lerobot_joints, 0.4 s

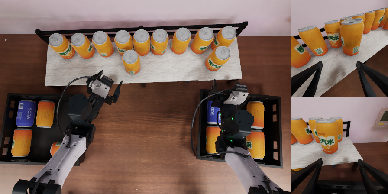R joints -7 106 42 50 -2 -1, 489 -297 146, 97 -7 -22, -7 -100 0, 85. L joints -7 107 53 38 18 14, 506 139 153, 87 -41 -28, -45 -88 -13, 80. Camera 297 -4 849, 19 2 -98, 1 -100 -1
{"right_j1.pos": -7.0, "right_j2.pos": 106.0, "right_j3.pos": 42.4, "right_j4.pos": 50.4, "right_j5.pos": -2.0, "right_j6.pos": -0.9, "right_grip.pos": 91, "left_j1.pos": -6.8, "left_j2.pos": 107.4, "left_j3.pos": 52.8, "left_j4.pos": 38.1, "left_j5.pos": 18.0, "left_j6.pos": 13.5, "left_grip.pos": 85}

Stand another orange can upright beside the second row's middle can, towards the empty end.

{"right_j1.pos": -12.9, "right_j2.pos": 96.5, "right_j3.pos": 52.1, "right_j4.pos": 20.9, "right_j5.pos": -6.3, "right_j6.pos": -4.9, "right_grip.pos": 93, "left_j1.pos": 0.8, "left_j2.pos": 102.7, "left_j3.pos": 62.6, "left_j4.pos": 5.5, "left_j5.pos": 30.1, "left_j6.pos": 37.1, "left_grip.pos": 86}
